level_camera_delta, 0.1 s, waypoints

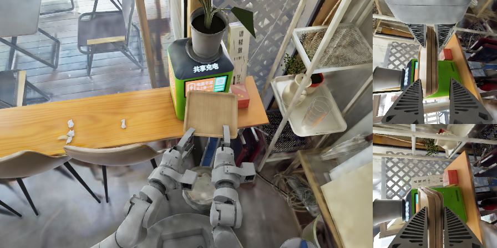R 144 919 464, 8 32 94, -6 95 -31, 38. L 17 914 436, 43 32 84, -5 94 -34, 67. Camera 1182, 0 88 48, 100 0 0

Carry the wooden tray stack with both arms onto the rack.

R546497501499498499462 L539490500500499498501
